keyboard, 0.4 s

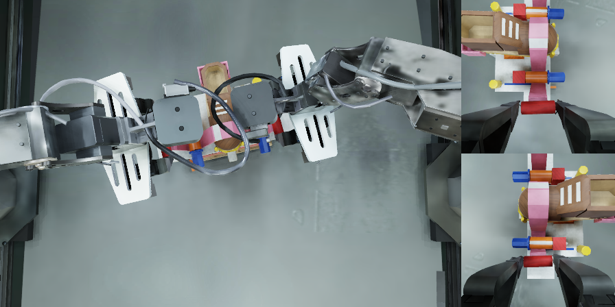R 68 556 89, -35 93 -10, -22 2 98, 38. L -102 523 52, 35 94 8, 22 0 -97, 40. Camera 714, -1 100 7, 100 1 0

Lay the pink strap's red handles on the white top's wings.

R> a2 r2 w1 x13 L> s2 x15
